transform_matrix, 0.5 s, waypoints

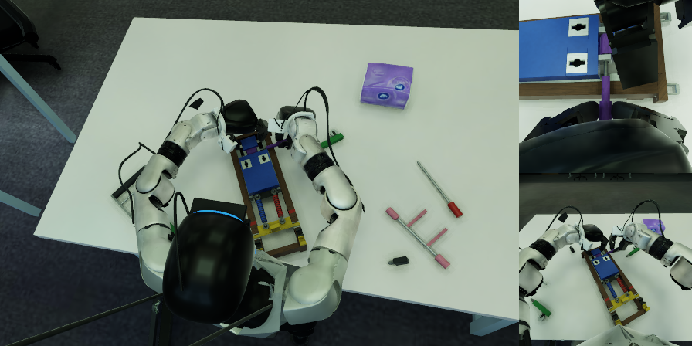R 392 -1 59, -35 43 -83, 88 45 -13, 11, tips -27 78 126, -27 96 121, -56 44 53. L 380 81 65, -15 -10 -98, 43 -90 3, 48, tips 27 54 123, 31 114 125, 53 40 49. Camera -98 -164 902, 42 21 -88, 20 -97 -14
right matrix: -0.318 0.882 -0.349 0.392 0.780 0.453 0.433 -0.001 0.539 -0.134 -0.831 0.059; gripper: 0.011; thumb: -0.027 0.078 0.126; index: -0.027 0.096 0.121; middle: -0.056 0.044 0.053
left matrix: 0.888 0.435 -0.147 0.380 0.424 -0.900 -0.100 0.081 -0.176 0.026 -0.984 0.065; gripper: 0.048; thumb: 0.027 0.054 0.123; index: 0.031 0.114 0.125; middle: 0.053 0.040 0.049

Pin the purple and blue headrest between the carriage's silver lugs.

right matrix: -0.318 0.881 -0.351 0.389 0.778 0.454 0.434 0.006 0.541 -0.135 -0.830 0.059; gripper: 0.000; index: -0.027 0.097 0.121
left matrix: 0.888 0.436 -0.148 0.380 0.425 -0.900 -0.100 0.081 -0.177 0.026 -0.984 0.065; gripper: 0.055; thumb: 0.027 0.055 0.123; index: 0.031 0.113 0.125
